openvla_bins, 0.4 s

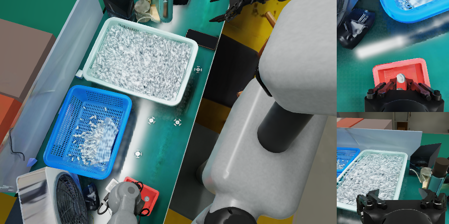R 161 -382 971, -81 12 57, 8 -95 31, 89. L -151 326 1044, -11 23 97, 57 -78 25, 20. Camera 1109, 0 -30 -95

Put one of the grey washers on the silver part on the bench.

128 128 128 128 128 128 255 128 125 119 128 128 128 24
